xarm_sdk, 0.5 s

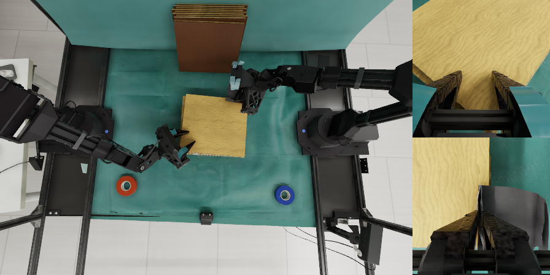R 106 -113 99, 0 45 -90, 99 -10 -5, 3. L -39 60 89, 49 -73 -48, -83 -56 0, 38. Camera -162 16 794, 17 -2 -98, 0 -100 2
right.set_servo_cartesian([105.7, -112.6, 99.2, -176.7, -26.2, 82.8])
right.set_gripper_position(42)
left.set_servo_cartesian([-39.0, 60.1, 89.5, -180.0, -61.0, -56.3])
left.set_gripper_position(516)

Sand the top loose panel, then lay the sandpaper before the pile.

right.set_servo_cartesian([105.3, -17.5, 94.1, -176.6, -27.3, 83.7])
right.set_gripper_position(0)
left.set_servo_cartesian([-42.4, 64.0, 81.9, -178.1, -59.9, -58.3])
left.set_gripper_position(514)
